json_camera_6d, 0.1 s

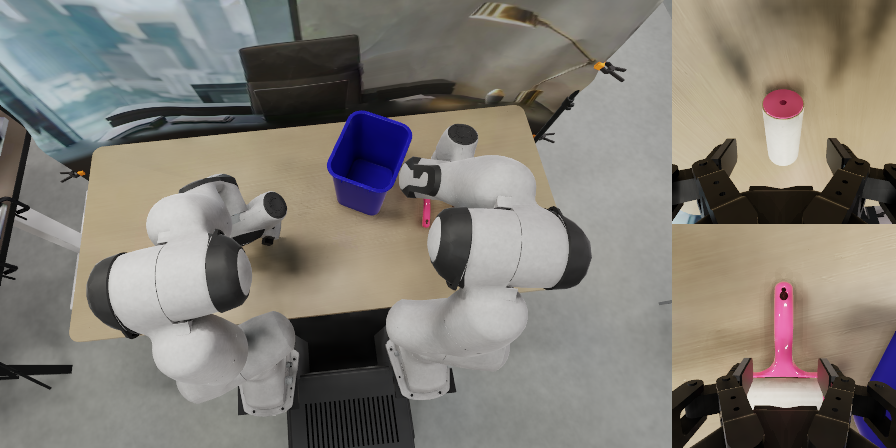R 298 -96 1187, 1 35 94, -100 -4 3, 55. L -325 35 1181, -55 25 80, -8 94 -34, 75. Camera 1193, -2 -35 -94
{"right": {"position": [0.298, -0.096, 1.187], "rotation": [-0.052, 0.937, -0.346, -0.999, -0.044, 0.029], "gripper": 0.055}, "left": {"position": [-0.325, 0.035, 1.181], "rotation": [0.834, 0.250, 0.493, -0.078, 0.936, -0.342], "gripper": 0.075}}

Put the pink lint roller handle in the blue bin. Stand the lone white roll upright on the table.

{"right": {"position": [0.300, -0.096, 1.192], "rotation": [-0.057, 0.937, -0.345, -0.998, -0.047, 0.038], "gripper": 0.055}, "left": {"position": [-0.326, 0.035, 1.185], "rotation": [0.830, 0.247, 0.500, -0.072, 0.936, -0.344], "gripper": 0.075}}
